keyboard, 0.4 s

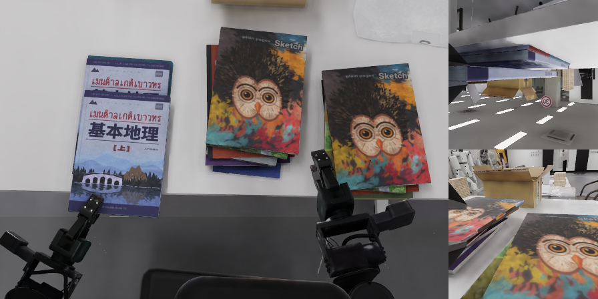R 185 1045 207, -19 43 88, 9 90 -42, 36. L -263 1115 138, 47 1 88, 0 -100 1, 11. Camera 1152, 0 98 22, 100 0 0

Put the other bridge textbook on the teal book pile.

R> d5 r2 w9 k2 e1 l1 L> a6 f7 x11
